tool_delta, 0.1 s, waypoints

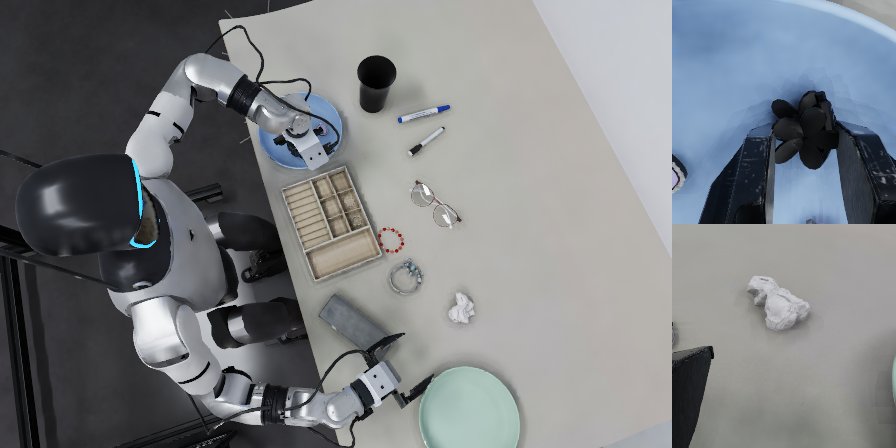R 145 825 -33, 83 21 52, 55 -13 -83, 83. L -80 892 414, -1 100 0, -84 -1 -54, 22. Camera 913, 0 97 26, 100 0 0

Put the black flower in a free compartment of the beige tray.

R500500500 L528503468500500501493
